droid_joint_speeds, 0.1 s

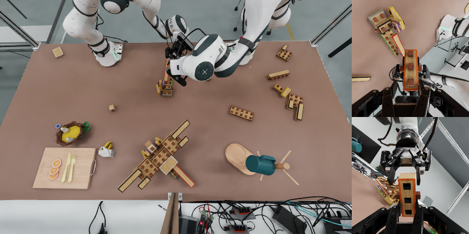R joints 70 42 27 -107 -91 59 107, 253 -13 252, 96 -25 15, -29 -71 64, 32. L joints -15 20 -33 -105 -34 98 -3, 250 31 291, -72 -26 -64, -29 -73 62, 54. Camera 827 28 939, -34 -2 -94, 0 100 -2

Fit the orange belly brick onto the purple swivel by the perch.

[0.00, 0.00, 0.00, 0.00, 0.00, 0.00, 0.00, 1.00, -0.02, -0.01, 0.02, 0.01, -0.01, -0.01, 0.00, 0.40]
